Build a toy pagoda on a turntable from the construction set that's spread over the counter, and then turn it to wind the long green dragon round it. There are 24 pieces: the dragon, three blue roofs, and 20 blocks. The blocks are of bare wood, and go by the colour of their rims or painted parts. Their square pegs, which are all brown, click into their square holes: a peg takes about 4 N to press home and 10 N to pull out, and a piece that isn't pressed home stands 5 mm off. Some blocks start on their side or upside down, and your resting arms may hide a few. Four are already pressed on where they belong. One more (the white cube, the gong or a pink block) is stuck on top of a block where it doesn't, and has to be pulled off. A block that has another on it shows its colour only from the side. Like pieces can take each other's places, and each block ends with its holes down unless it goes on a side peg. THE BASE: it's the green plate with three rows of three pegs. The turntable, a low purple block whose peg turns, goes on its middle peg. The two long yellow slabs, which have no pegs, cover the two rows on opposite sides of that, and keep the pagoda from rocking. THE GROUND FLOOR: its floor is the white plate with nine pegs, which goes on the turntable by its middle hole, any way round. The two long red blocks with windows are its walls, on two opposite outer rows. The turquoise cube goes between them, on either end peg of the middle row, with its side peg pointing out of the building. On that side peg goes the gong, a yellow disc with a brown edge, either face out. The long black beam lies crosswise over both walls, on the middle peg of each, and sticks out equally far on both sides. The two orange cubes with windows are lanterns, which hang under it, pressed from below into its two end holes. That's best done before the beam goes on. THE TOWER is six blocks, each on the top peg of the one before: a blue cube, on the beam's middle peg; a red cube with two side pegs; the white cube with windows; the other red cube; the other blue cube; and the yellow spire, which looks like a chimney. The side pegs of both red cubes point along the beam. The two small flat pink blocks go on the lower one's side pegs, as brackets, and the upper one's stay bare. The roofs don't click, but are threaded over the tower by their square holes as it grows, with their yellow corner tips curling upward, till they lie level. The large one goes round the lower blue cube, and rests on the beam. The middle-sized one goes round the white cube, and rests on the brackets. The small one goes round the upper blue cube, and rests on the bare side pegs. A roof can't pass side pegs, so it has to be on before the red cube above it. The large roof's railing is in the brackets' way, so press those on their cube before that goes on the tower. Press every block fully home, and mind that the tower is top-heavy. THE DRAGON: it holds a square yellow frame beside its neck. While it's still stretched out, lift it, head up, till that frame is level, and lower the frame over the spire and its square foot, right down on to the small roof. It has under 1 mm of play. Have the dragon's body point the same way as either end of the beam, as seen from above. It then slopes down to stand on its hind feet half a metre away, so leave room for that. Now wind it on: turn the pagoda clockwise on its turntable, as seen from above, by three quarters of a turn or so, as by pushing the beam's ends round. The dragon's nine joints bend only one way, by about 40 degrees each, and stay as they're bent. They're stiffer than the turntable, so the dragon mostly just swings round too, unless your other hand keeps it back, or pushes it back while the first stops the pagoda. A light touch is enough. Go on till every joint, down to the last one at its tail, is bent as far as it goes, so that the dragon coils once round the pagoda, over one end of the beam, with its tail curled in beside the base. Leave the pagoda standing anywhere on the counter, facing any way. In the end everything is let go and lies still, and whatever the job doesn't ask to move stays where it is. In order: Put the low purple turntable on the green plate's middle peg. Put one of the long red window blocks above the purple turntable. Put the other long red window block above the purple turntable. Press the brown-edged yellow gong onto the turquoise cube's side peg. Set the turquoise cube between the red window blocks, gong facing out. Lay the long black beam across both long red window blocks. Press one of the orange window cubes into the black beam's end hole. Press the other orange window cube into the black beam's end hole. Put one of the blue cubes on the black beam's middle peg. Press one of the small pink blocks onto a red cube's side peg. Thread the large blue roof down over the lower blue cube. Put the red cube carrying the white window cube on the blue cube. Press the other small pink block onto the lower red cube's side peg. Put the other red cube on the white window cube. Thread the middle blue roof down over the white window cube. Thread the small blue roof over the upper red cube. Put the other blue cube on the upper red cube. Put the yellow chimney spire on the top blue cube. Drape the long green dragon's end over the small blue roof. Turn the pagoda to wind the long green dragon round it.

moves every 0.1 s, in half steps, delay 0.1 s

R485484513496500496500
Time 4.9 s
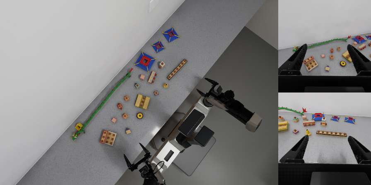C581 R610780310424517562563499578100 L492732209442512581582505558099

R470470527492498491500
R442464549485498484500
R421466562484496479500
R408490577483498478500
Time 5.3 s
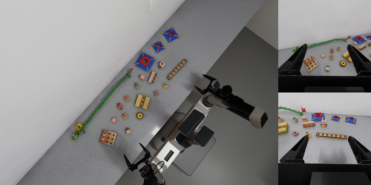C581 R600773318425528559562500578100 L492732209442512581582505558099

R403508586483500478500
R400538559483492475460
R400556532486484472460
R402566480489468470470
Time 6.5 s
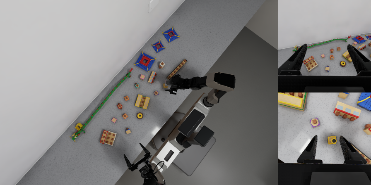C581 R548805307444582505505498600057 L492732209442512581582505558099

R443540454494474481500
R470520473498484491500
R487504488499494499500
R498498494
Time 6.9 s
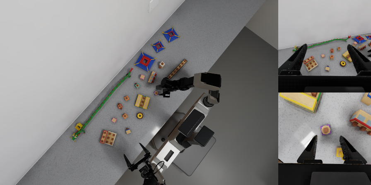C581 R540810302450587497495501600057 L492732209442512581582505558099

R500500494
R500500494
R500498494
R500498494
R500500494
R500500494
R500498494
R500498497
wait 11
R497504497500488500500
R493508495500476500500
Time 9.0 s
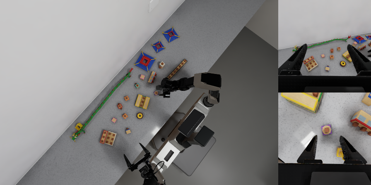C581 R540810301450586495492501600057 L492732209442512581582505558099

R492514500500472500500
R490520501499470499500
R488538505499482499500
R483554507
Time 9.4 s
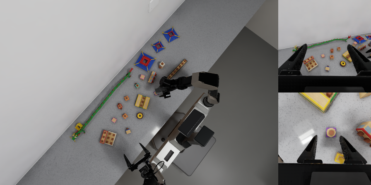C581 R538813299452586483469501595057 L492732209442512581582505558099

R486554505
R491548502
R493534504
R494524505
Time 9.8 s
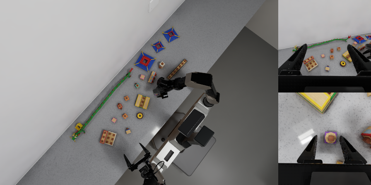C581 R535821299452586483469501595057 L492732209442512581582505558099

R498514504
R500508506
R500504506500502500460
R500504506500502500460
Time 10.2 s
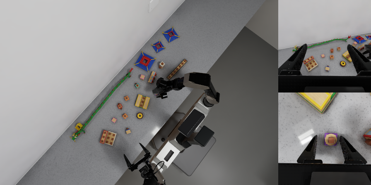C581 R535823299452586483469501595043 L492732209442512581582505558099

R500504506500502500460
R500504506500502500471
R500504506500502500471
R501504504500502500471
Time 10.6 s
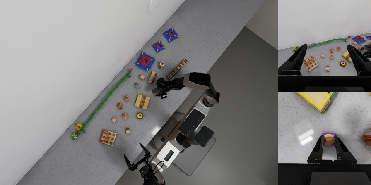C581 R535823299452586483470501595030 L492732209442512581582505558099

R503484503
R501464501
R499446501
R493438501
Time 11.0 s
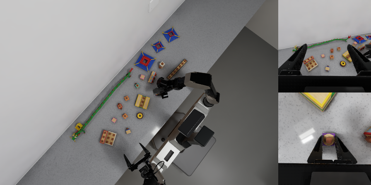C581 R536819299453587483470503595030 L492732209442512581582505558099

R496460501
R497482500
R499496499
hold
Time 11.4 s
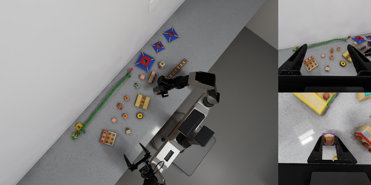C581 R535814300452586484471502596030 L492732209442512581582505558099

hold
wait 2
R484486488501510499490
R469474480501520499490
R441458464500530503490
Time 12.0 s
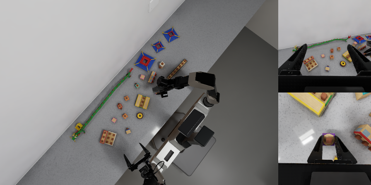C581 R533812299452587488479501598030 L492732209442512581582505558099

R429454459500540503490
R418464450501542501490
R415476447501544501490
R421496450501540501490
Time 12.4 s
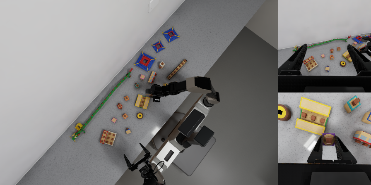C581 R518805292451587506514501599030 L492732209442512581582505558099

R429508453501534501490
R451520466501524501490
R469526474500514500490
R488526487
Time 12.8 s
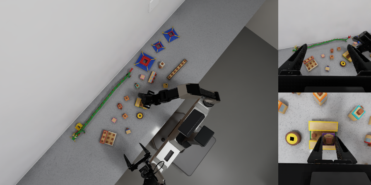C581 R508808285453587516533500594030 L492732209442512581582505558099

R493524493
R497514497
R499504499
hold
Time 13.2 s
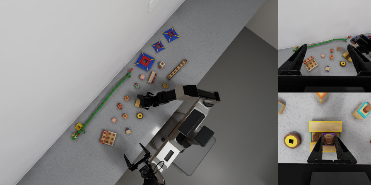C581 R507811284453587516533500594030 L492732209442512581582505558099

hold
hold
hold
R496504498499496501490
R495510497
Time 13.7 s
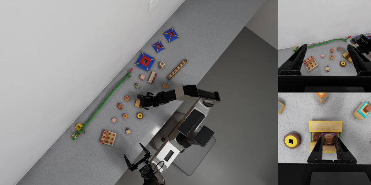C581 R507811284453587516533501594030 L492732209442512581582505558099

R496514498
R500516500
R500512500
R501506501
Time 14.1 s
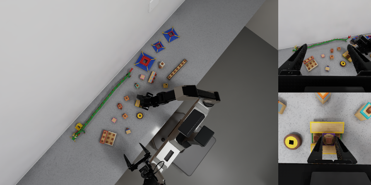C581 R507813284452586515532501595030 L492732209442512581582505558099

hold
hold
hold
hold
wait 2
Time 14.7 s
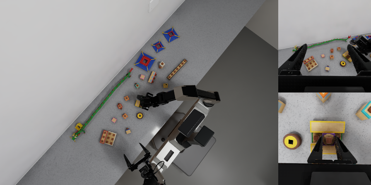C581 R507813283452587515532501595030 L492732209442512581582505558099

R500504500
R500508500499498501490
R501508499
R504508502
R501508501
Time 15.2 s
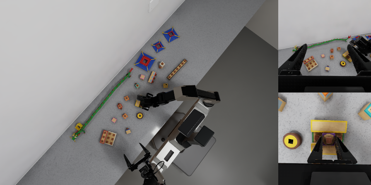C581 R507815283452586514530502595030 L492732209442512581582505558099

R503508500
R500508500
R499508499
R499506499
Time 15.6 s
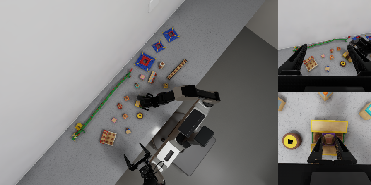C581 R507816282451586514530502595030 L492732209442512581582505558099

R501508499
R501506499
R500504500
hold
R500504500
R500504500
R501506499
R503506500
R503506500
R500504500
R500504500
R503506500
R503506500
R500504500
R506516500499500496490
R511530498500500492490
R514540498500498492490
R517550498501498489490
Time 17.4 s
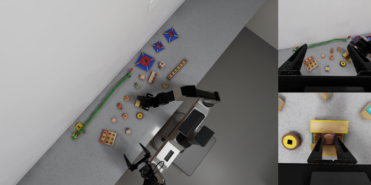C581 R507816282451586514530502595030 L492732209442512581582505558099

R520550498499498487490
R519548497499498487490
R517548498501500489490
R517546498501500489490
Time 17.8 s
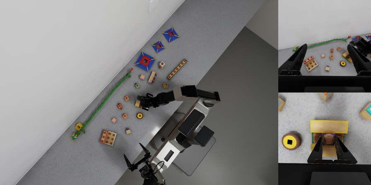C581 R507816282450586514530502595030 L492732209442512581582505558099

R509528498499500493490
R499510499500500500490
R499510499
R501512499
R501514499
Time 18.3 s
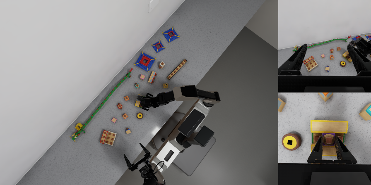C581 R506816283450585514530502595030 L492732209442512581582505558099

R501514499
R501514499
R501514499
R501512499
R501512499
R504512499
R504512499
R504512499
R504512499
R504512499
R503500500
R500488500500498500490
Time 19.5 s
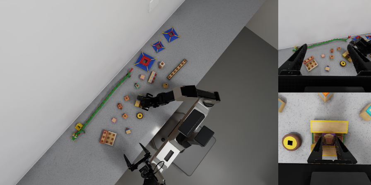C581 R506816282450585514531502595030 L492732209442512581582505558099

R499482501
R501476501500498500490
R501478501
R500482503
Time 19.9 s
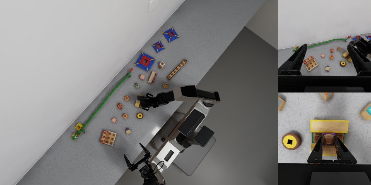C581 R507816282451586514530502596030 L492732209442512581582505558099

R499482501
R499482501
R497482503
R497484503
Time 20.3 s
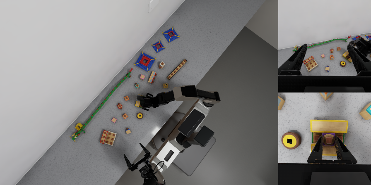C581 R507816282452587514529501596030 L492732209442512581582505558099

R499484501
R499484501
R497484503
R497482503
R499484501
R499484501
R499484501
R501494504
R504506507
R503504503
R501500499
R501500501
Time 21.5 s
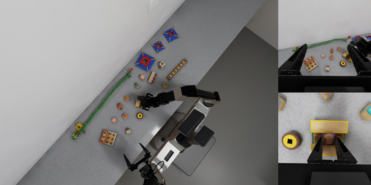C581 R507816282450586513529502596030 L492732209442512581582505558099

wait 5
R506514500500500497490
R511526501499498493490
R517540501499498490490
R521552500499498487490
R518550500499498487490
R518548500499498487490
